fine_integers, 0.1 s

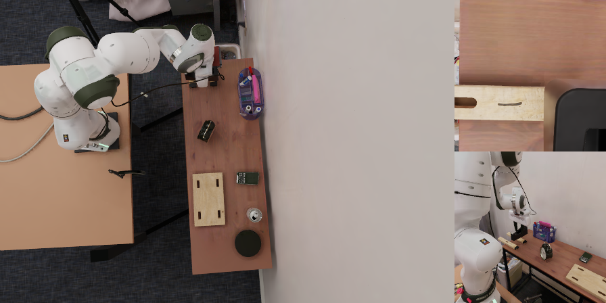R 463 217 129, -2 1 -100, -4 -100 -1, 52. Camera 510 -334 1456, 2 14 -99, 100 -9 1
46305,21725,12890,-31297,651,275,5181

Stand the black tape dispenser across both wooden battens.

46515,22158,9080,-31391,506,47,1059
